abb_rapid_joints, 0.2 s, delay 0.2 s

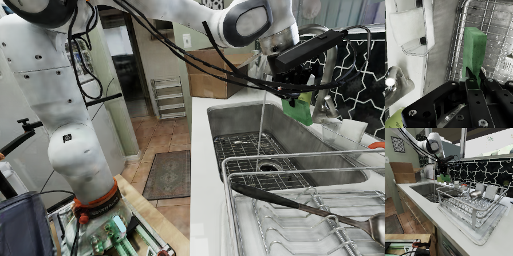R joints -12 1 -25 -113 2 135 -92, 520 -387 423, 27 -21 -94, -76 56 -34, 6. Camera -52 -550 626, 60 67 -43, 70 -70 -12
MoveAbsJ [-11.9,0.8,-24.9,-113.4,1.7,134.7,-91.8], vmax, fine, tool0;
g_MoveTo 6.3;

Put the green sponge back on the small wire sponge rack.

MoveAbsJ [-16.3,12.3,-25.8,-97.9,9.5,128.5,-100.9], vmax, fine, tool0;
g_MoveTo 0.0;
